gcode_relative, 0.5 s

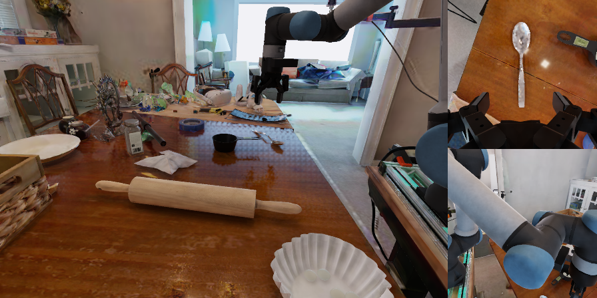R 469 -352 141, 0 -1 -100, 81 59 0, 85. Camera 438 539 329, 20 -89 -40, -97 -23 3

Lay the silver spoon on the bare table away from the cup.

M2
